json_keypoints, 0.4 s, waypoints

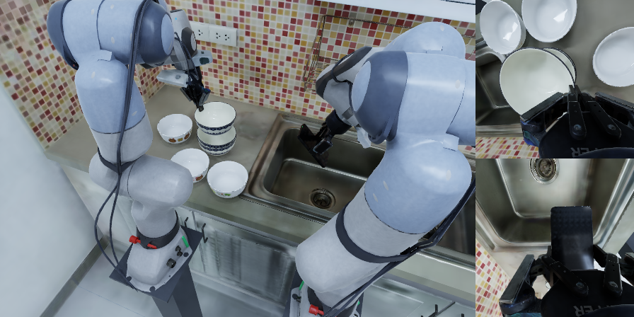R 441 -100 157, 1 42 -91, -100 0 -1, 74. L 465 341 176, -5 -19 -98, 24 95 -20, 5. Camera -364 -148 903, 64 26 -73, 37 -93 -1
{"right": {"points": [439.9, -151.0, 265.8, 488.0, -100.3, 157.5, 393.8, -100.1, 156.8]}, "left": {"points": [471.3, 364.0, 293.6, 468.3, 352.5, 173.5, 462.2, 328.8, 178.5]}}

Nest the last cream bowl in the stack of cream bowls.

{"right": {"points": [441.8, -107.0, 252.8, 469.2, -52.2, 146.2, 415.0, -52.3, 146.0]}, "left": {"points": [475.6, 363.9, 254.0, 471.4, 350.2, 134.4, 466.3, 330.9, 138.6]}}
